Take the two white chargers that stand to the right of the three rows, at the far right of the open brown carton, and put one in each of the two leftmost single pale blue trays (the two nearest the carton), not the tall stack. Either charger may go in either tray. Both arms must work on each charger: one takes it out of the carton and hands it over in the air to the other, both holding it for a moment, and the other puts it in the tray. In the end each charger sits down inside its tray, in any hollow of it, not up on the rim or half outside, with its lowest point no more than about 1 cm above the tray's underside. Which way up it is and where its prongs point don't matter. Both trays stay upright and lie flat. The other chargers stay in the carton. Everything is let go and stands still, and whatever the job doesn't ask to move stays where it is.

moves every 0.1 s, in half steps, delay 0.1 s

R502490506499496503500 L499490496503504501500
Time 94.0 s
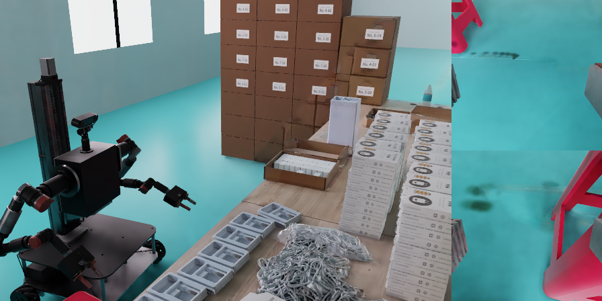C520 R357799640572563472464499407070e238778671 L449803824586542469465503406070e321784874 E500513

R505476507497494503500 L500478489505506502500
R507472506497492503500 L499478487505506502500
R507474506497494503500 L500478489505506502500
R509474505495494504500 L498478490505508502500e536504527
R507472506495492504500 L497476488505508502500e539502528
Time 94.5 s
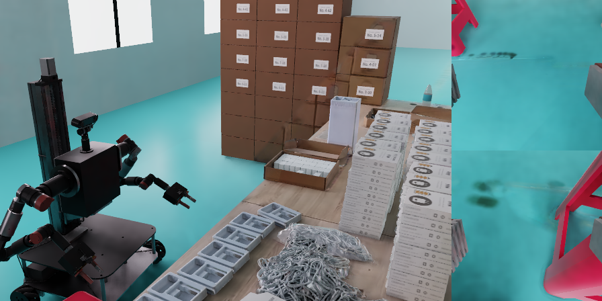C520 R358794643571566475470497405070e244782665 L449798822583545467460507409070e328784880 E500513

R507470506497492503500 L499476487505508502500
R507474506497494503500 L500478489505506502500
R507474506495494504500 L500478489505506502500
R507472506495494504500 L500476489511512500500
R509470505497494503500 L498474490513512499500e800274612
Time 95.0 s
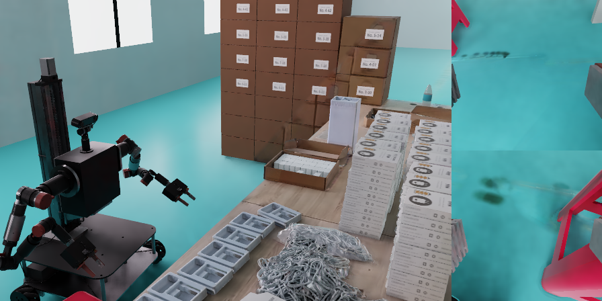C520 R359788646570569479477493403070e257786657 L448792819579549464455507411070e356772904 E500513

R506474504497494503500 L500472496513510499500e730308538
R506474504497492503500 L507468502514508497500e638364495
R507472506497492503500 L506470493510508498500
R509472505495494504500 L506466487504508500500
R507472506496494506500 L500472489503506503500e516458496
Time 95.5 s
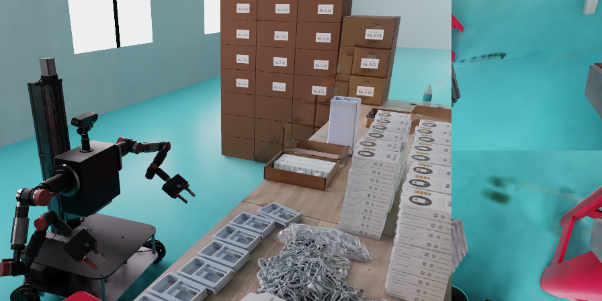C520 R361781649569571483485491402070e272787650 L447786817576553462448514416070e399736915 E500513

R504470505497494503500e542478477 L499476492505506502500e511468496
R507470506497494503500 L500476489507508502500
R507472506498494505500 L497472488505508502500
R506472504497494503500 L498472490505506502500e507470497
R504472505497494503500 L498476490505506502500e503480497
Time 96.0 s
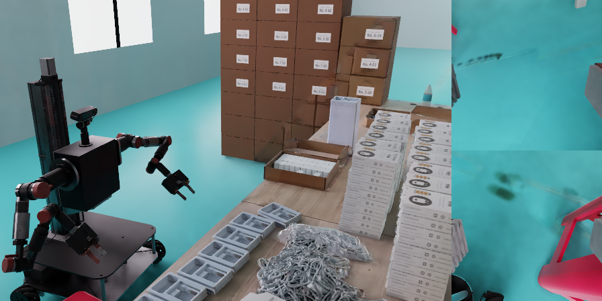C520 R362775652566574486492489401070e278779647 L447780815572557460442517421070e401726914 E500513

R505472507495494504500e526468485 L500476489505506502500
R505470507495494504500e518462486 L498474490505508502500
R506472504497494503500 L497474488503506503500
R507472506498494505500 L498474490505506502500e504482494
R505472507498494505500e532470489 L500474489505508502500
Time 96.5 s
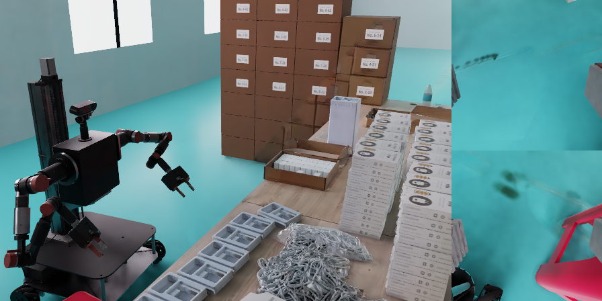C520 R364769654564576489499486401070e283772645 L446774812567561458436520425070e403720913 E500513

R507470506497494503500 L499474487505508502500
R504472505497494503500 L497474488505506502500e506482493
R506472504497494503500 L498474490505506502500e502488493
R507472506495494504500 L498476490505506502500
R505470507495494504500 L497474488504506505500
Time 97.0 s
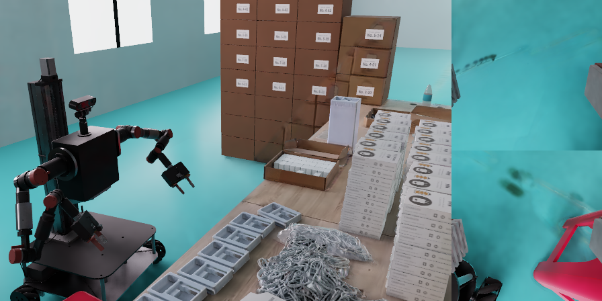C520 R365763657561579492507485401070e291765643 L446768810563565458431522431070e404714912 E500513

R504472505497494503500 L497476488504508505500
R506474504497494503500 L498476490505508502500
R507472506497494503500e523466493 L498474490507506502500e506488489
R507470506498494505500e517460493 L497472486505506502500e502492488
R506472504497494503500 L499474487503506503500
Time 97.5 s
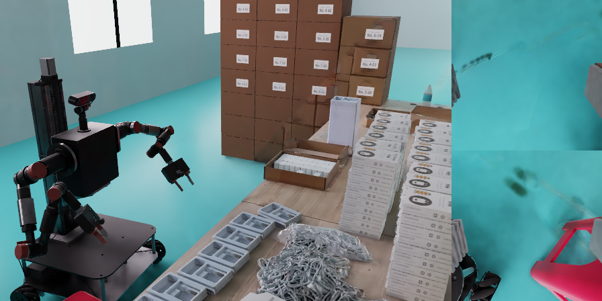C520 R366756660558581495515483403070e299757642 L445762807558569458426524437070e406709910 E500513

R504472505497494503500 L497474488503508503500
R507474506497494503500 L497476488505508502500
R507470506497494503500 L497472488505506502500e509490486
R507472506497494503500 L499476487505506502500
R504472505498494505500 L497474488505508502500
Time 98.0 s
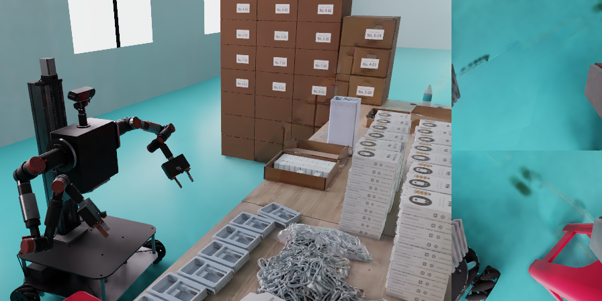C520 R368750663555583497522482404070e306750641 L444756805554573458422525443070e409705907 E500513

R507472506497494503500 L497474488505508502500
R507472506495494504500 L499472487505508502500
R506472504495494504500e542462481 L497474488505506502500
R507474506497494503500e543464479 L497476488505506502500e514504481
R506472504497494503500 L499474486505508502500e514500481
